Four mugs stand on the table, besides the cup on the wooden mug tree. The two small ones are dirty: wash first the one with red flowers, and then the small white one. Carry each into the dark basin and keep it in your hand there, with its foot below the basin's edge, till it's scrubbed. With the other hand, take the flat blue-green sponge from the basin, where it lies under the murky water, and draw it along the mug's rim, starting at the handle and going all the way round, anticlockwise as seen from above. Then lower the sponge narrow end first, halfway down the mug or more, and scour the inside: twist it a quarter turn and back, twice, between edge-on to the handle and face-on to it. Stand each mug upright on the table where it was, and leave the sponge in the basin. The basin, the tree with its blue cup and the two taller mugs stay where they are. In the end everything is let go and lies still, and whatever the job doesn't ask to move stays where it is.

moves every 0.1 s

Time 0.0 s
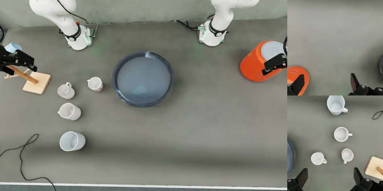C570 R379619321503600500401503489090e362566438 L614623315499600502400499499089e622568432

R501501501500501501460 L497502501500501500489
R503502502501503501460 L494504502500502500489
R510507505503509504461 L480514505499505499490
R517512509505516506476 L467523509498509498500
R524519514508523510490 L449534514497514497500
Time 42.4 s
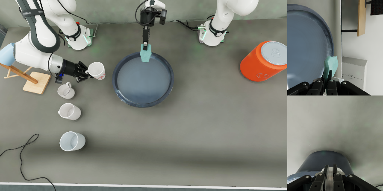C570 R417686353562578509482504598013e363565443 L495657373490550414497413450007e607567448

R562472495504468501490
R567485494505468502490
R568498493506468502490
R568506493506468502490
R567513494506468502490
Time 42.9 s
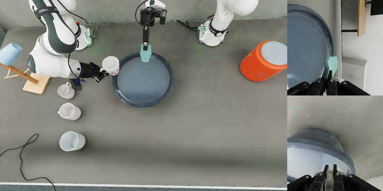C570 R442680352553579531445504583013e369569429 L495657373490550414497413450007e607567448

R566516495505467502490
R563520496504467502490
R561523498504467502490
R558528498504469502490 L497502499
R555532498503470502490 L494504498500501499493
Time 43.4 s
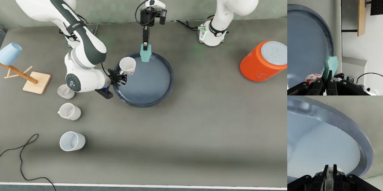C570 R466687352536579550418502557013e380581408 L495657373490550414497413450007e606567447

R547535497503475502490 L483513493501502499493
R540536497503480502490 L471522487501503499493
R526529497503487502490 L460531481502504498493
R514520498503491502490 L452539477503504498493
R503510499502494503490 L454538477504503498493
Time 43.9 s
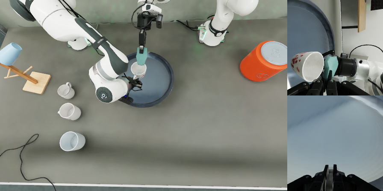C570 R480698351528578556409502542013e390596396 L489661370487550414494413451007e602568444

R497502500501495503490 L459534480503502499493
R494498502501496503490 L469524485
R494497504501496503490 L477515489
R493499506502496503490 L484508493
R493500506502496503490 L488505494
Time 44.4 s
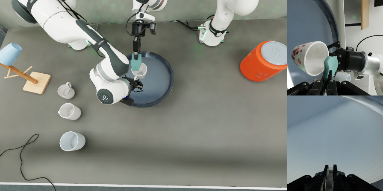C570 R481698350527578556409502541013e390597395 L481668367486552416492415449007e593572438

R493500506502496504490 L490505495
R493500506501497504490 L491506495
R493501505501497503490 L491506495
R493501505501497503490 L491506495
R493501506501497503490 L492506496
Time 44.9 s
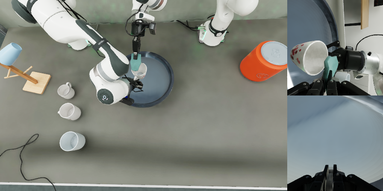C570 R481698350527578556409502541013e390597395 L480668366486552416492414449007e592572438

R493501506501497503490 L493506496
R493501506501497503490 L493506496
R493501506501497503490 L493506496
R493501506501497503490 L493506496
R494501505501497503490 L493506496
R496500504501498503490 L493506496
R498500502 L494506497
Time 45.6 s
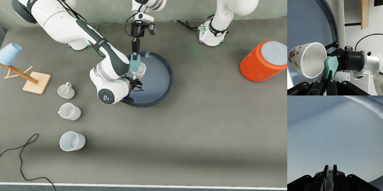C570 R480699351524578558408500539013e391597395 L480668366486552416492414449007e592573438

L495505498
L497503500
hold
L499498501
L500498501
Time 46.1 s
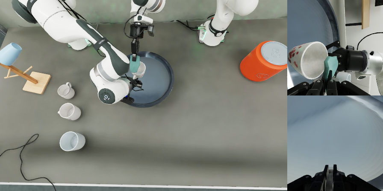C570 R479698351524578558407500538013e391598395 L479670365486552416492415448007e590574437

L500498501
R501501499 L500498502
R501502499 L500499502
L501499502
L501499502
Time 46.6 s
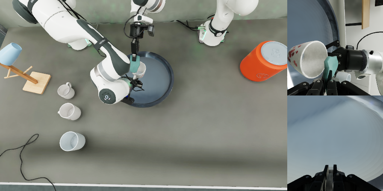C570 R480698351523578558408499538013e391598395 L479670365486552416492415448007e590574436

L501499502
L501499502
L501499502
L501501501
L502504500501500500493
L504510498
L505514498502500499493
L505517497
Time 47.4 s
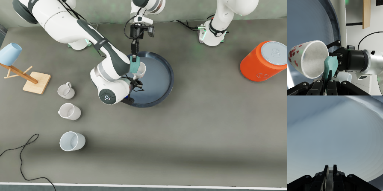C570 R480699351523578558408499538013e391598395 L479671364486553416492415448007e590574436

L505518498
L506517498
L506517499
L506514499501500499493
L506512500
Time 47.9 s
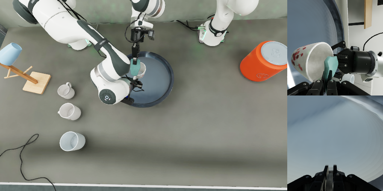C570 R479699351523578558408498538013e391598395 L479676363486553417491415447007e588575434

R501498500 L506511500
R501497500 L506510500
R501497500 L506509500
R501497500 L506509501
R501497501 L506509501
R501497501 L506509501
R501497501 L506509501
R501497501 L506509501
R500497500 L506508501
R500496500 L506506500
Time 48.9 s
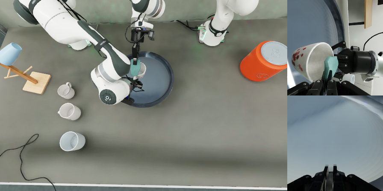C570 R479699351523578558408498538013e391599395 L479677363486553417491415447007e588575434

R500496500 L505505500
R500496500 L500500500500500500493
R500496500
R500496500
R500496500
R500496500
R500496501
R500496501
R500496501
R500496501
R500496501
R500497501
R500497501
R500497501 L502500500501500500493
R500497501 L505499499502499500493
R500497501 L509499497
R500497501 L514498495
R500497502 L520497495
R499498502 L526497497
R499498503 L533497503
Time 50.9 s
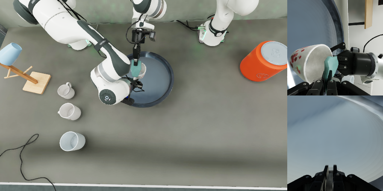C570 R480699350523578558408499538013e391598395 L481676361485554417492416447007e589574434

R499499503 L537497509
R498499502 L539496516
R497499501 L539495521
R496500500 L538495525
R496500500 L535494527
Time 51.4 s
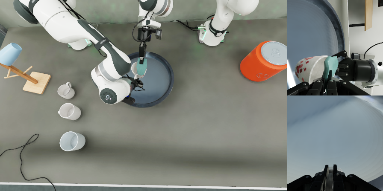C570 R480698351523578558407499538013e392598395 L488676364485554417491416447007e595572437

R496501500 L530494531
R496501500 L525494534
R496502500 L518495536
R497502500 L513497537
R498503500 L507498537
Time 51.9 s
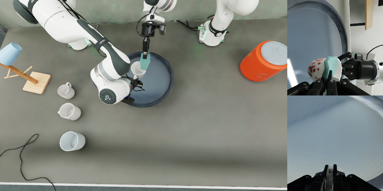C570 R480698351523578558407499538013e391598395 L493676373484554417490416447007e599569442

R498503500 L503499536
R499503500 L498498533501497500493
R499503500 L494497530501497500493
R499503501 L489497525501497499493
R499503501 L484498521501497499493
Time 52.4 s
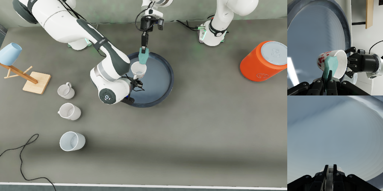C570 R480697351523578558408499538013e391598395 L491676383483554417491416447007e599569444

R499504501 L477499516501497499493
R499505501 L473499511501497499493
R499505502 L470499504501497499493
R500506502 L470499498502497499493
R500505503 L470500492502497498493
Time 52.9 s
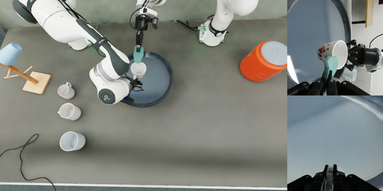C570 R479697350523578558408499538013e391598395 L483676384483553417493416447007e593572442

R500505503 L470500489501497498493
R501505503 L471500485501498497493
R501505503 L472500482501499496493
R502504504 L477500478501500496493
R503504504 L481499475501500496493
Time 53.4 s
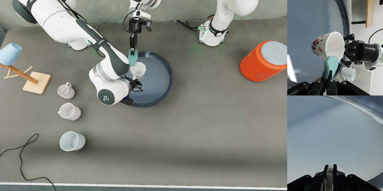C570 R479698350523578558408499539013e391598395 L475675378485554417494416446007e587575438

R503504504 L488495472501500497493
R503503505 L493492470501500497493
R504503505 L500492470
R504503505 L505492471500501497493
R504503505 L510493475500502497493
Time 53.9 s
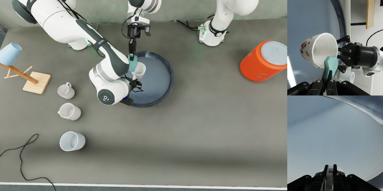C570 R479698350523578558408499539013e391598395 L475675368486555418494416445007e586576435

R503503505 L514493478499502497493
R504503505 L520493482499502498493
R504503505 L526494485
R503503504 L532493491
R503503503 L536492497
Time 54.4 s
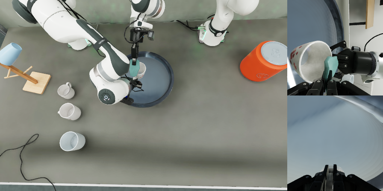C570 R479698350523578558408499538013e391598395 L479675361485555418493416445007e589575433

R502503503 L537491504
R502503502 L535491508
R502503502 L530490510
R501503501 L525490511
R501503501 L521491511
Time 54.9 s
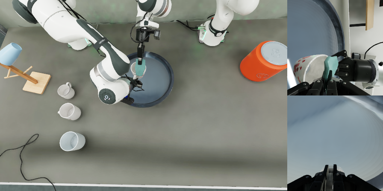C570 R479698351523578558408499538013e391598395 L486675362486555418492417446007e594572436

R501503501 L519491510
R501503500 L517491511
R501503500 L517491510
R502502500 L517490510
R502502499 L514490509
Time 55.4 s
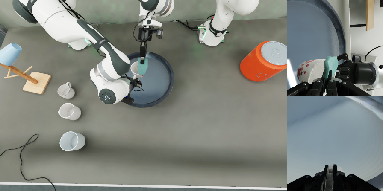C570 R479698351523578558408498538013e391598395 L490676364486555418491417445007e596571438

R502502499 L512491508
R502502499 L510491506
R502502499 L508491506
R502502499 L500500500500500500493
R502502499
R502502499
R502502499
R502502499
R502502499
